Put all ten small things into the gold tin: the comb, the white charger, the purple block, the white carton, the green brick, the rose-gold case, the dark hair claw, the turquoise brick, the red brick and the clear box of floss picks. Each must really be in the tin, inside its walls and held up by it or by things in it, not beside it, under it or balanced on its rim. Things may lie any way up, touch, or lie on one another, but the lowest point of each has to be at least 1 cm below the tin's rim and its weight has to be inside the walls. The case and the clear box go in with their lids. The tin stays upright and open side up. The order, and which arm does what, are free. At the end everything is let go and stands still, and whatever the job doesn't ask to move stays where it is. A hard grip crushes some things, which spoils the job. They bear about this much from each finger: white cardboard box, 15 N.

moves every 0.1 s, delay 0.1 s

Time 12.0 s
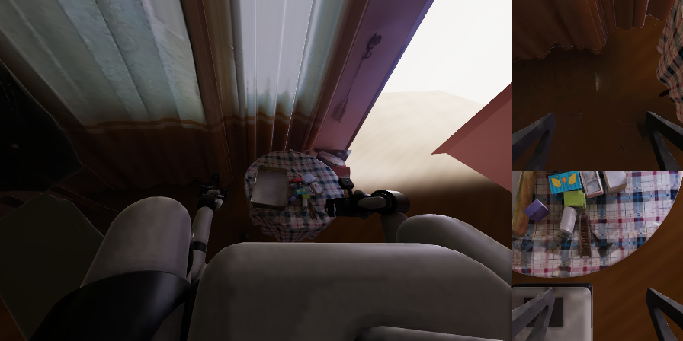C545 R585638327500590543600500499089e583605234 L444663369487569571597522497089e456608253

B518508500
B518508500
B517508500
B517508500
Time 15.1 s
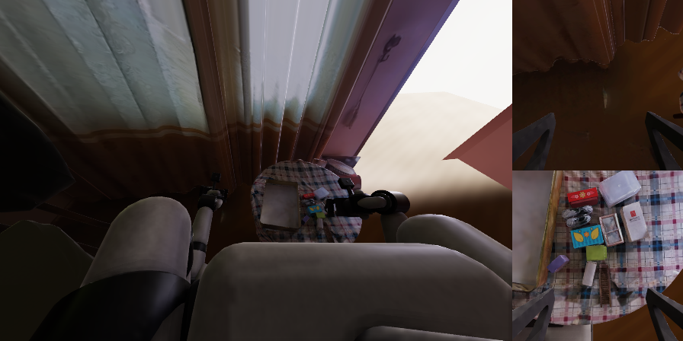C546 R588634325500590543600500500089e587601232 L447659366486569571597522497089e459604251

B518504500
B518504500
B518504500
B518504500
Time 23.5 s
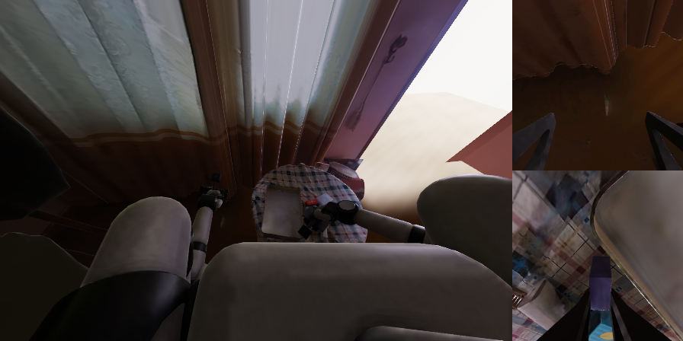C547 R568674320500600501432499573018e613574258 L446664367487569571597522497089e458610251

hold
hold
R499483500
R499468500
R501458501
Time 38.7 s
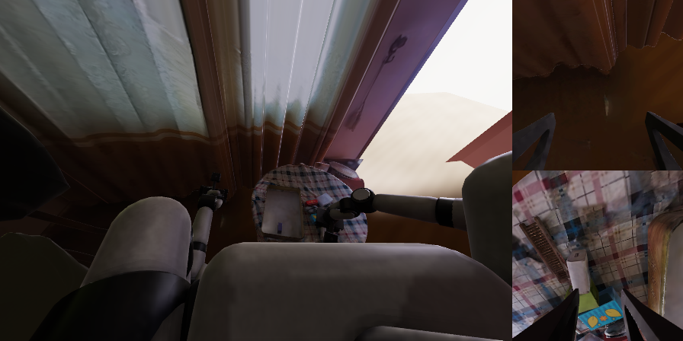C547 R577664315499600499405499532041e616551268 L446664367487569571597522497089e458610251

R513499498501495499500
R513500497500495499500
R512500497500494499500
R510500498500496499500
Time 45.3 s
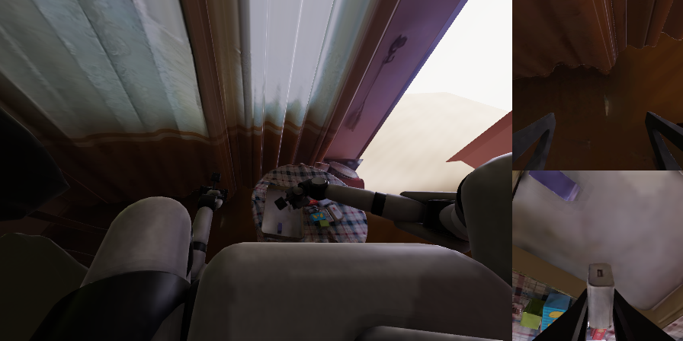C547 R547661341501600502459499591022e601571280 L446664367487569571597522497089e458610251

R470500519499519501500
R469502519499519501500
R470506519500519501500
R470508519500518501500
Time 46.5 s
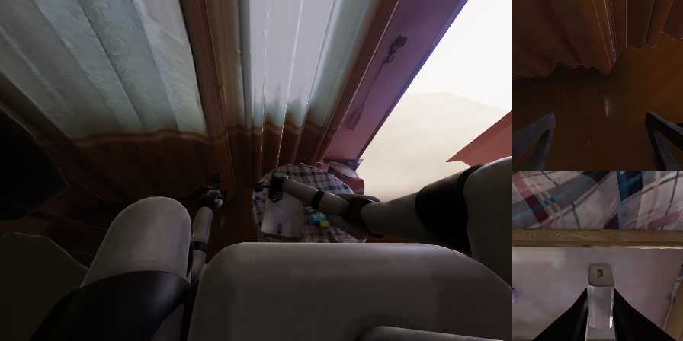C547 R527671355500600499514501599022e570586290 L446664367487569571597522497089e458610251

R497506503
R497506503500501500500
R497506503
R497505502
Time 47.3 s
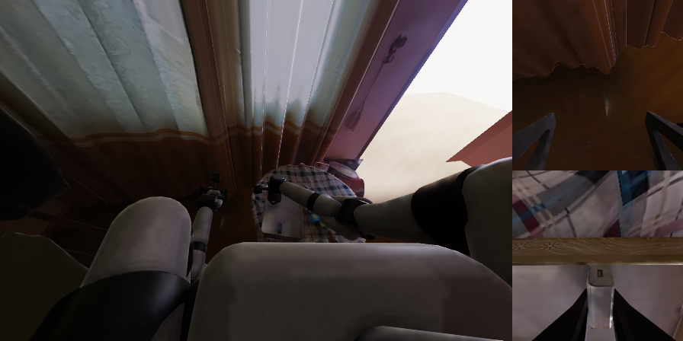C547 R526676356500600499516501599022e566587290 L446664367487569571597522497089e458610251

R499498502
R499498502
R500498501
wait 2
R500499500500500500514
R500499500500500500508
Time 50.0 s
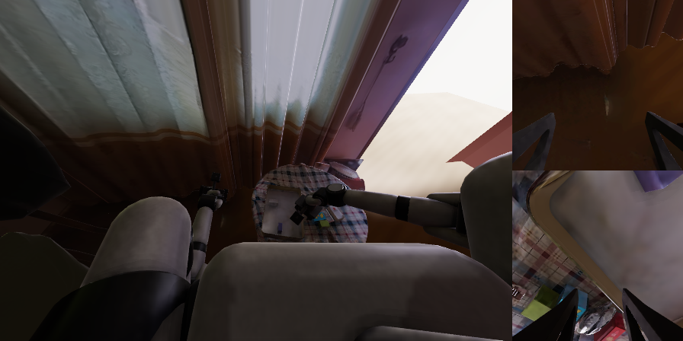C547 R561666329499600500429500570043e609562274 L446664367487569571597522497089e458610251

R528498480500481499500
R527498480500481500500
R529499480499481499500
R529499480499482499500
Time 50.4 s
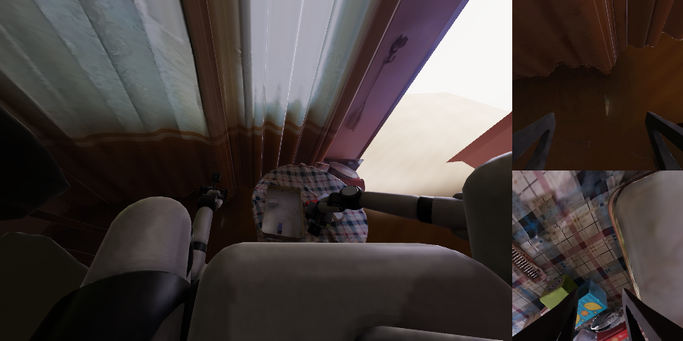C547 R570665322499600500412499547043e613555271 L446664367487569571597522497089e458610251

R530500481500482499500
R531500479500482499500
R529500480499484498500
R525499483499486498500
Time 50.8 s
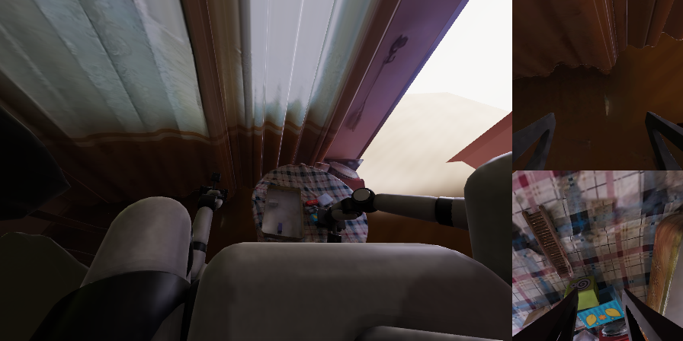C547 R580665314499600500403499522043e616551268 L446664367487569571597522497089e458610251

R520499488500489499500
R513499492500494500500
R511500492499495499500
R510500492499494499500
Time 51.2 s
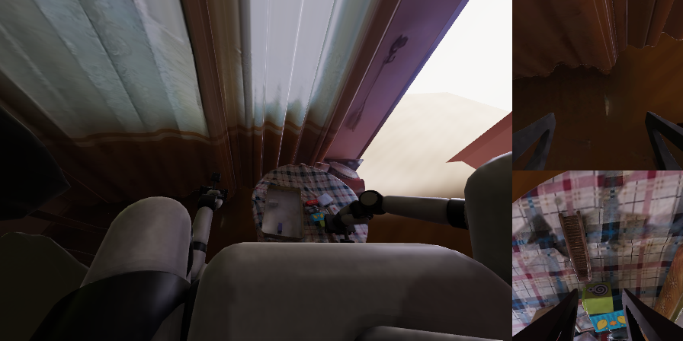C547 R586665311499600501400499508043e617548266 L446664367487569571597522497089e458610251

R511500491499494499500
R511500492500496499500
R510499493500496499500
R509499493500496500500
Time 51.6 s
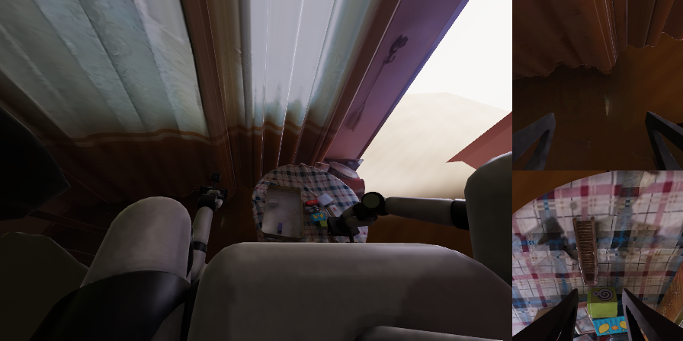C547 R589665308499600500400499501043e617547266 L446664367487569571597522497089e458610251

R508499493499496500500
R506499494499497499500
R504500496
R502499498
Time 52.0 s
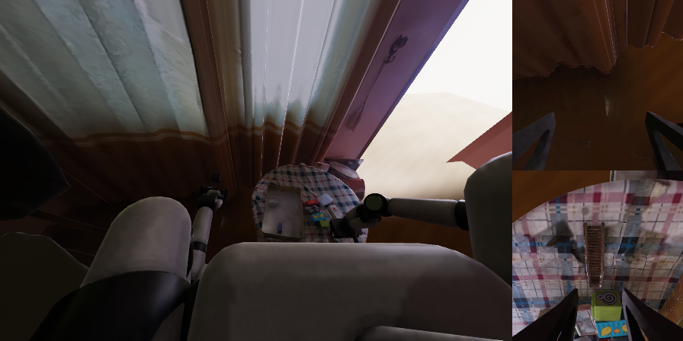C547 R591665307499600500400499496043e618546265 L446664367487569571597522497089e458610251

R502499498
R502499498
R502499498
R502499498
R501499499
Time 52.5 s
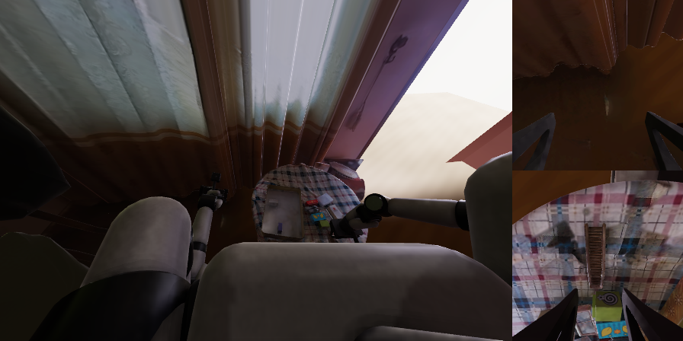C547 R591665307500600500400500496043e618546265 L446664367487569571597522497089e458610251

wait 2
R501504500
R501509500500499500500
R501513501500498500500
R496514500500498502500
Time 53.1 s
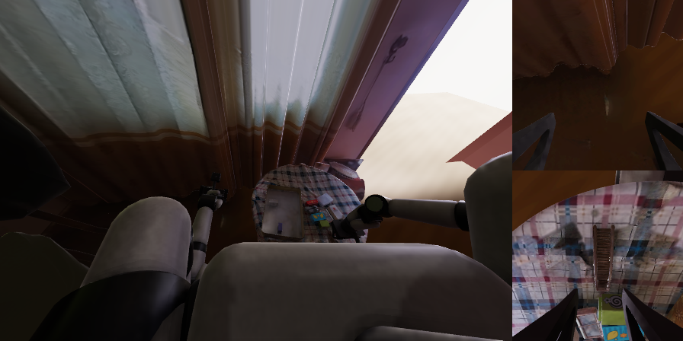C547 R593668306501600500400501495043e617548265 L446664367487569571597522497089e458610251

R496514502500498501500
R498513503501498501500
R497513503
R496513502501499501500
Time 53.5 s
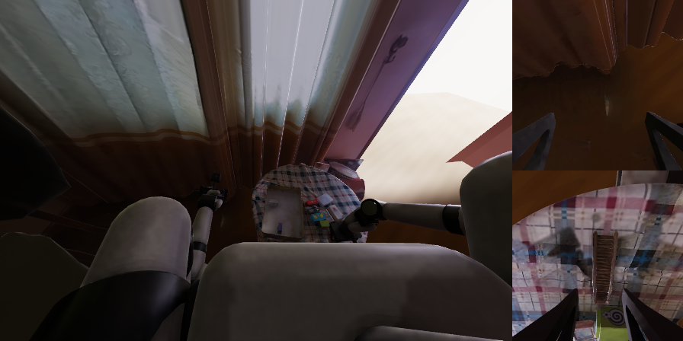C547 R593673306500600499400500491043e616552267 L446664367487569571597522497089e458610251

R496508503
R495507505
R497507506
R498508504
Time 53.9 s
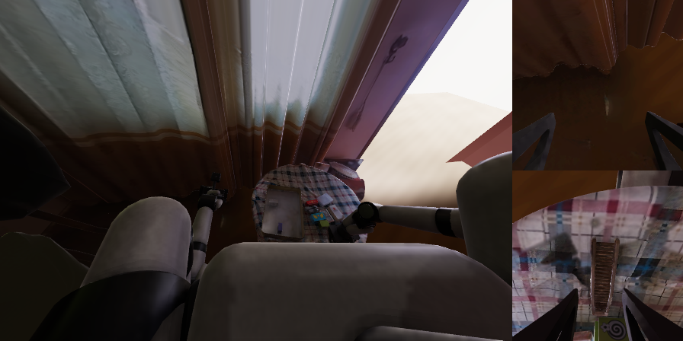C547 R593676305501600499400501491043e615555267 L446664367487569571597522497089e458610251

R496508503
R496507504
R497507505
R497506505
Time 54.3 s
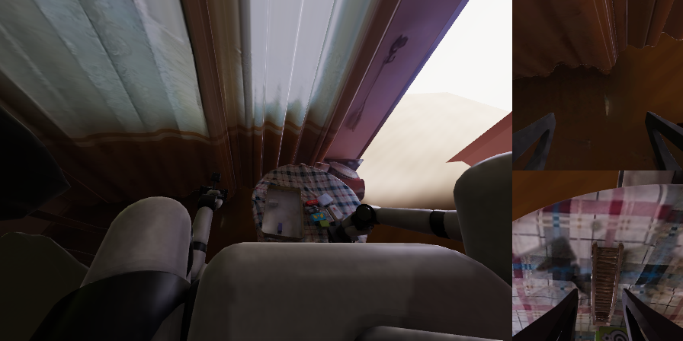C547 R593680305501600499400501491043e614557268 L446664367487569571597522497089e458610251

R497503504501500501495
R496501504501500501495
R497499505501500501492
R498499504501501500492
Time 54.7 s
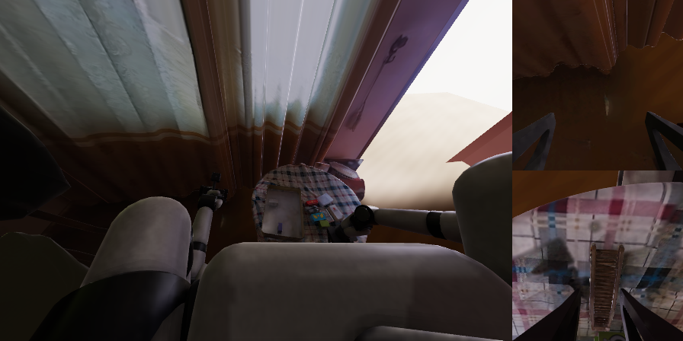C547 R593681305500600499400500490036e614558268 L446664367487569571597522497089e458610251

R498499504501501500492
R498499504501500500492
R498499503501500501492
R498500501500500501492
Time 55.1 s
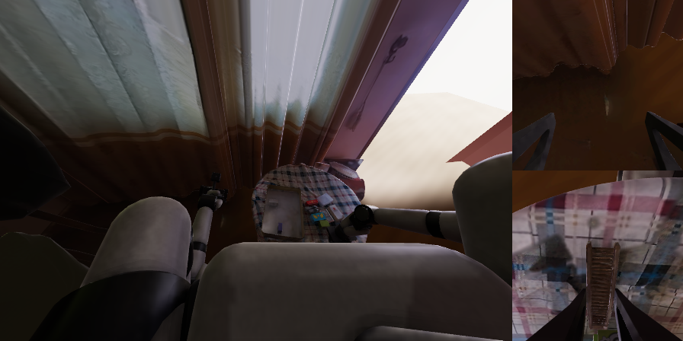C547 R592681306500600499400500490026e614558268 L446664367487569571597522497089e458610251

R500500501500500500495
R500499500500500500495
R500499499500500500506
R500499499
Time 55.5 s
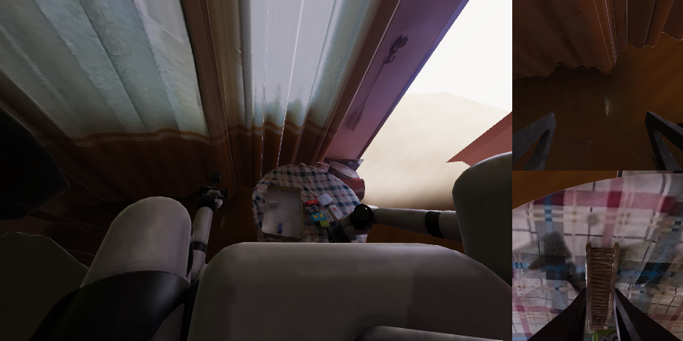C547 R592681307500600500400500490026e614557268 L446664367487569571597522497089e458610251

R499499500
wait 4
R500478500
R500457500
R501452505500507499500
R504460511501513497500
R494474513500517499500
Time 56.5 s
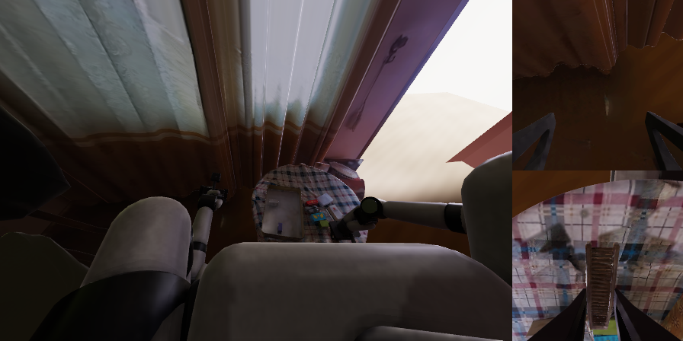C547 R591668307499600500400499497026e617550266 L446664367487569571597522497089e458610251

R486482518501519500500
R484490522501519499500
R480493523501519500500
R478495524501519501500
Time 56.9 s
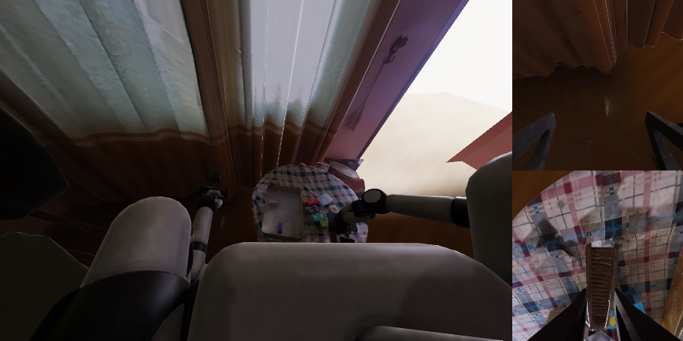C547 R586664312500600499403500524026e617547266 L446664367487569571597522497089e458610251

R480496522500519500500
R480497521500519500500
R479498520500519500500
R480498519500519500500
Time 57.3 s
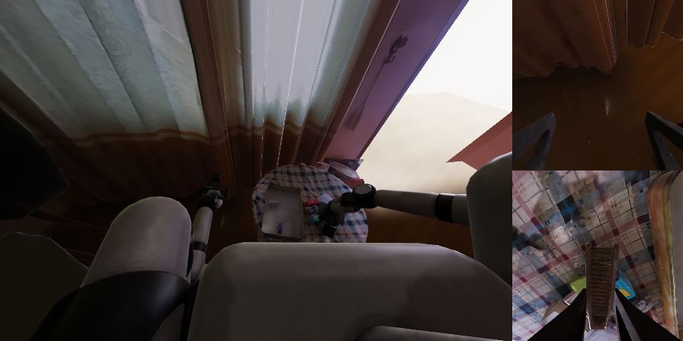C547 R579663322500600500413500550026e615551269 L446664367487569571597522497089e458610251

R478497520500519501500
R477497520500519501500
R477497520500519501500
R477496519500519501500
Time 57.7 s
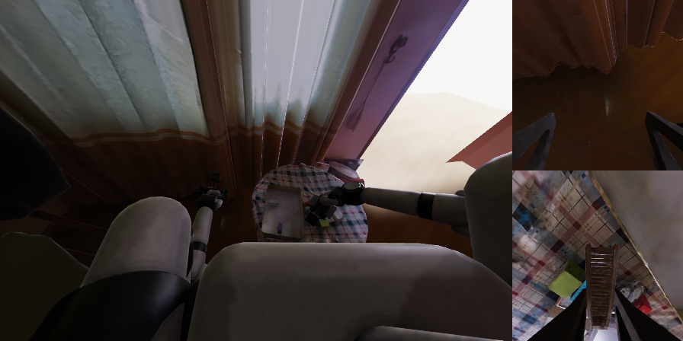C547 R573663330501600500431500573026e613556272 L446664367487569571597522497089e458610251

R477496519500519501500
R477497520500519501500
R476497520500519501500
R477498519500519501500
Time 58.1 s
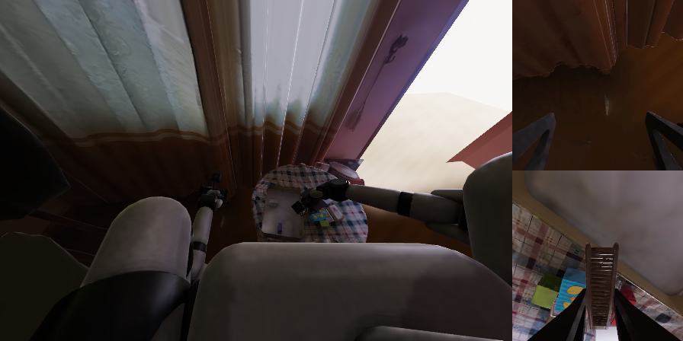C547 R563662339500600501457499590026e608563276 L446664367487569571597522497089e458610251

R481499519500520500500
R481499519499520500500
R479498519499519501500
R478498520500519501500
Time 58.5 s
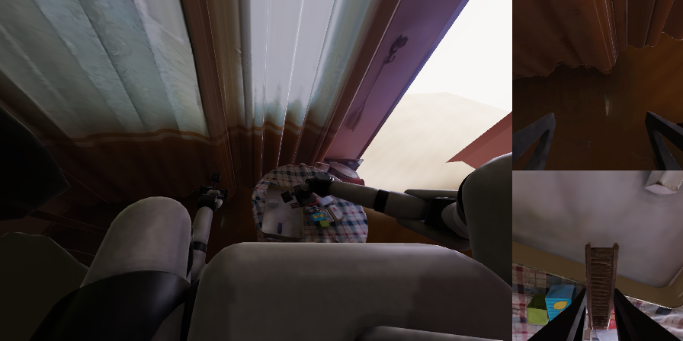C547 R557662346501600501481499598026e601569280 L446664367487569571597522497089e458610251

R479498519500520501500
R478499518499520501500
R478498519499519501500
R485509512500511501500
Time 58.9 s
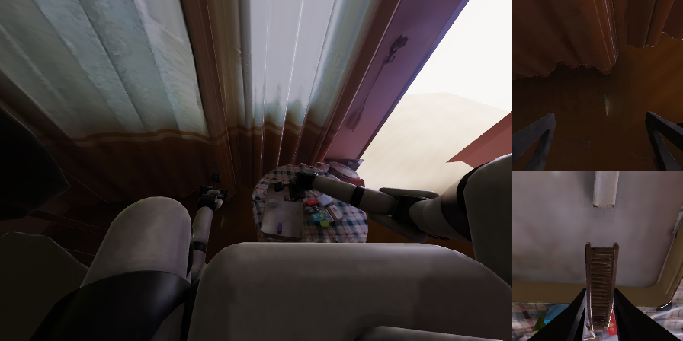C547 R550663353501600501509499600026e592576285 L446664367487569571597522497089e458610251

R492520505500503501500
R500527498
R503522499
R500514503
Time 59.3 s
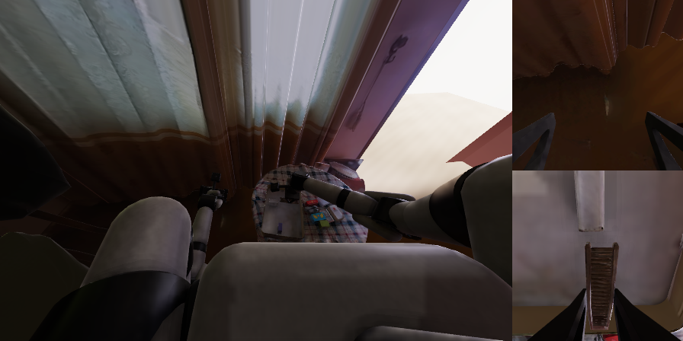C547 R548671354500600499516501599026e585581287 L446664367487569571597522497089e458610251

R496506504
R499505504
R500506504
R502507502
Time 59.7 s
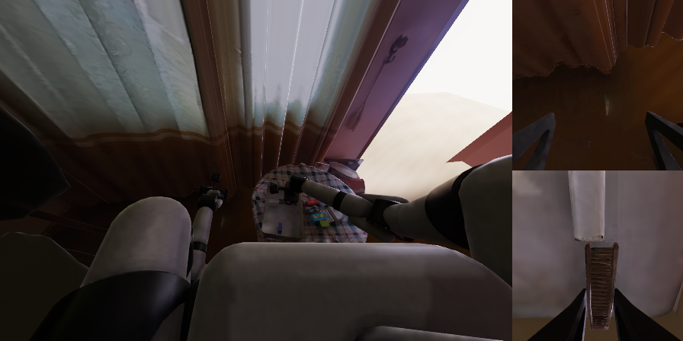C547 R547675354500600499516501599026e582583287 L446664367487569571597522497089e458610251

R500506502
R499505503
R500505504
R500505503
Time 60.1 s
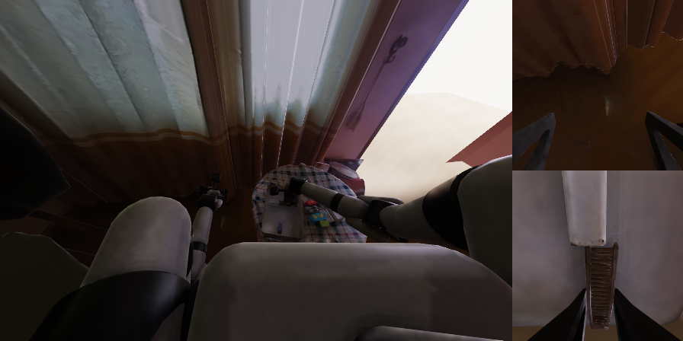C547 R547678354500600499516501599026e581584287 L446664367487569571597522497089e458610251

R501502503
R501499503
R501498503
R501498503
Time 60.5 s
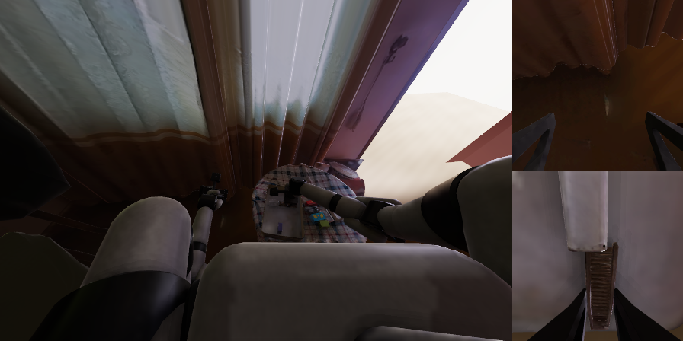C547 R547679354500600499516501599026e580584287 L446664367487569571597522497089e458610251

R501498503
R501498503
R501498502
R500498501
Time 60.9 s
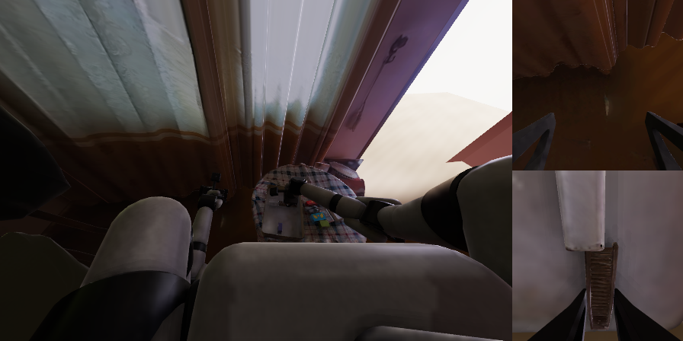C547 R547679355500600499516501599026e580584287 L446664367487569571597522497089e458610251

hold
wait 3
R500499500500500500514
R500499500500500500508
R500498500
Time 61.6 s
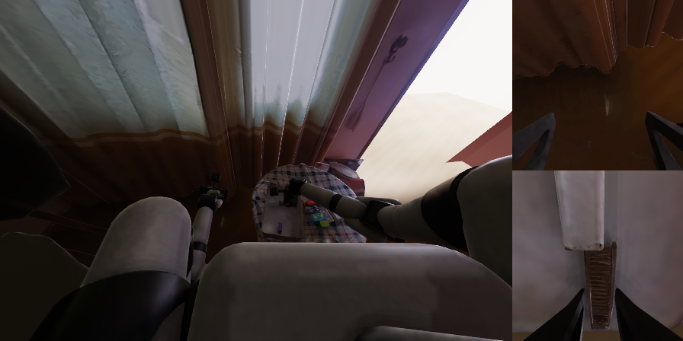C547 R547679355500600500516500599032e580584287 L446664367487569571597522497089e458610251

R500498500
R500485499
R499471499
R510465499500506500500
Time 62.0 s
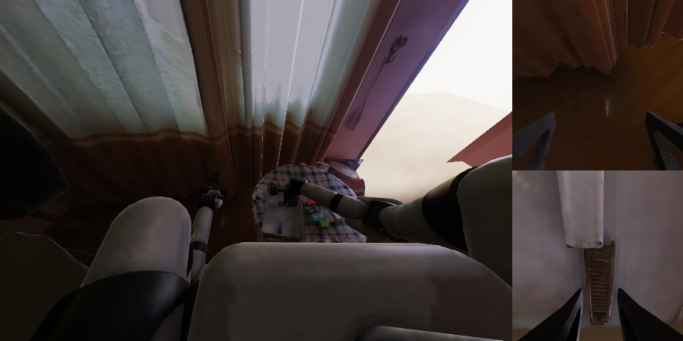C547 R547676355500600501515499599034e582584286 L446664367487569571597522497089e458610251

R522468498500513499500
R534481492499517499529
R537490490498518500529
R539498488498519500518
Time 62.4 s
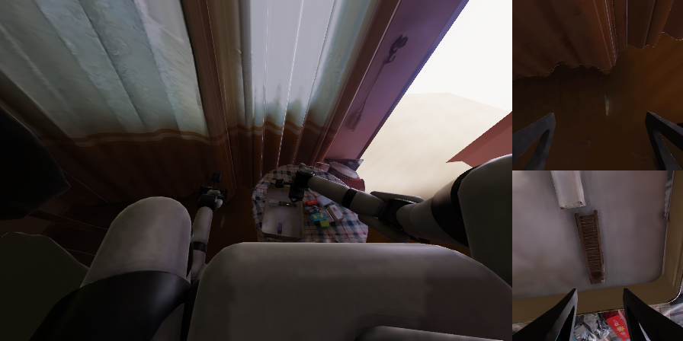C547 R554665355500600502531498595052e589580285 L446664367487569571597522497089e458610251

R538501487499519500500
R536501488499519500500
R536501488499519500500
R536501489499518500500
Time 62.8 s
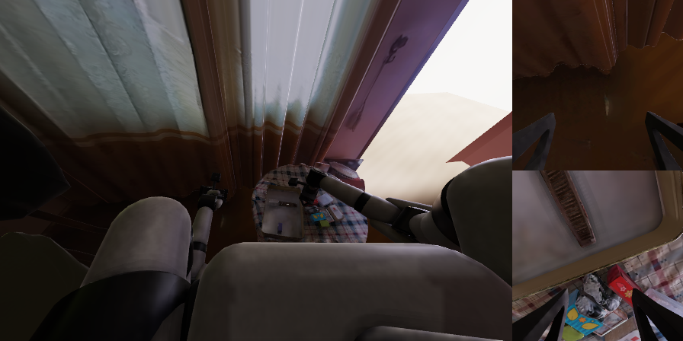C547 R569665351500600501555499583062e595581279 L446664367487569571597522497089e458610251

R535501488499518500500
R535501488499518500500
R535500488499518500500
R535501488499519500500
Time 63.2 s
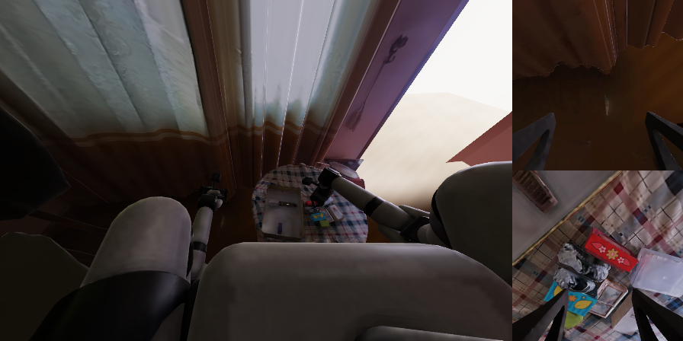C547 R584665348500600501574499567062e598584274 L446664367487569571597522497089e458610251

R535501488499519501500
R530501489499517501500
R525501490499514500500
R520501492499511500500
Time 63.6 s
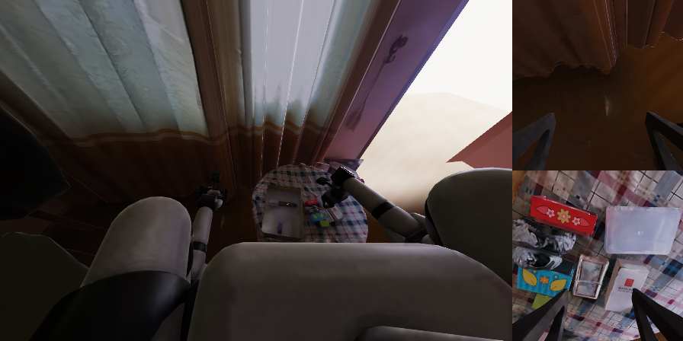C547 R597665345501600501588499547062e600586270 L446664367487569571597522497089e458610251

R511501493499507501500
R509501494499506501500
R510501494499506500500
R512500495499507500500
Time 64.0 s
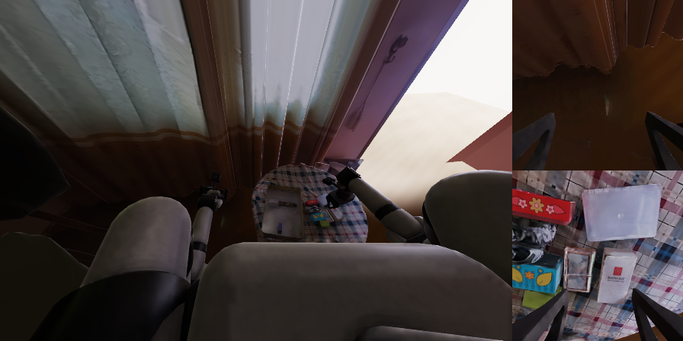C547 R603665344501600501592499539062e600587269 L446664367487569571597522497089e458610251

R508501495499506501500
R506502494499505501500
R506502494499505501500
R506501495499505501500
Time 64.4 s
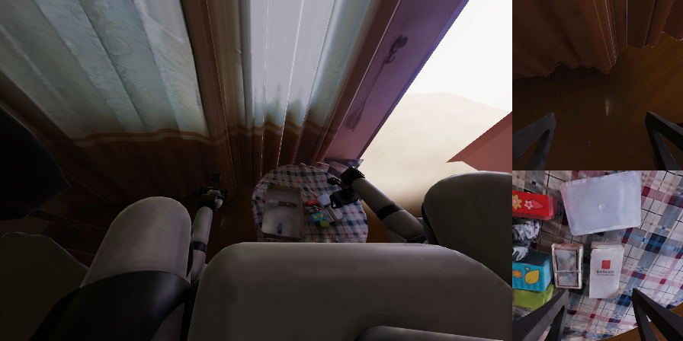C547 R607665343501600502595499532062e600588268 L446664367487569571597522497089e458610251

R507501495499505500500e502496501
R503501496499503500500e502496502
R502500497
R503498498
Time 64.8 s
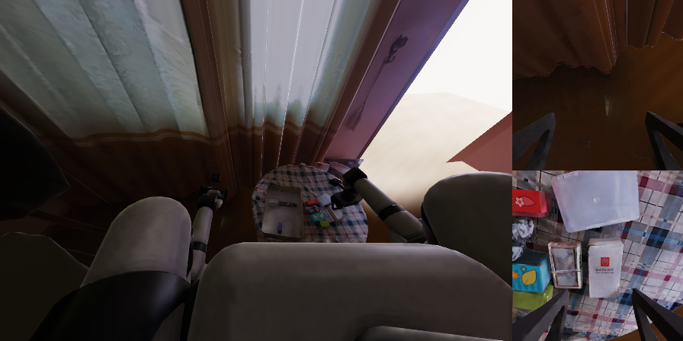C547 R607666342499600501596500528062e600588268 L446664367487569571597522497089e458610251

R502498498
R502499498
R501499498
R501499498
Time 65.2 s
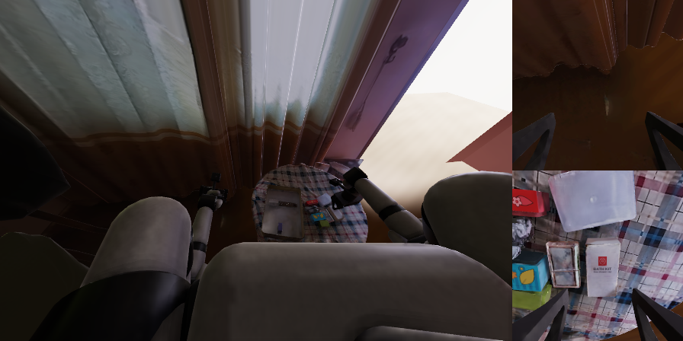C547 R608666342500600501596500528062e600588268 L446664367487569571597522497089e458610251

hold
hold
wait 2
R500505500
R501510500
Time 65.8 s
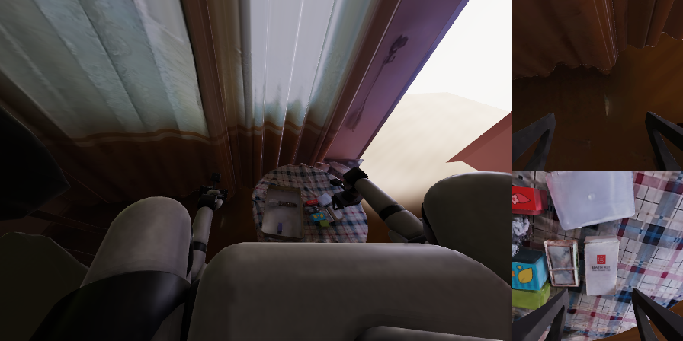C547 R608666342501600501596499528062e600588268 L446664367487569571597522497089e458610251

R501515501
R498514503
R499508503
R499506503
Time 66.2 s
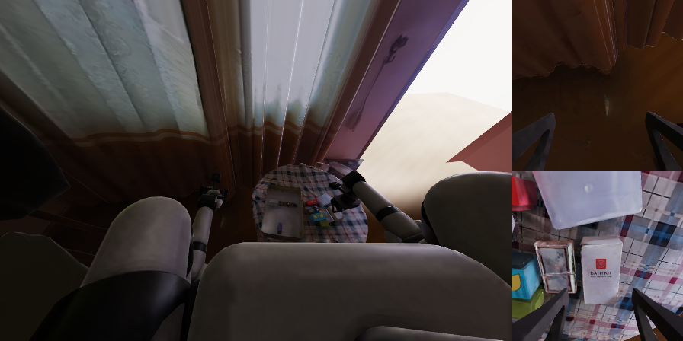C547 R609671341500600499596500527062e598589269 L446664367487569571597522497089e458610251

R500507503
R500508503
R500504503
R500503503
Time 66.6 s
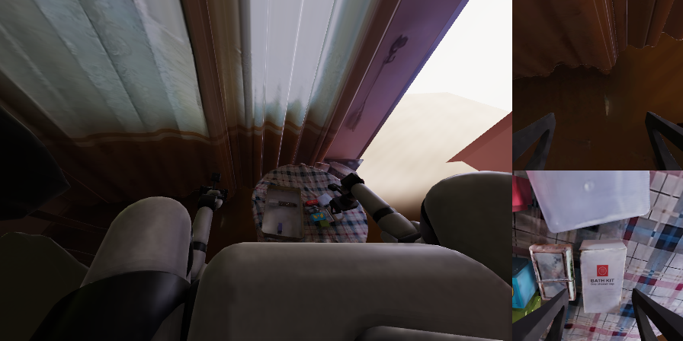C547 R609674340500600499596500528062e597590270 L446664367487569571597522497089e458610251

R501504504
R500506503
R500506503
R500502505501500501495
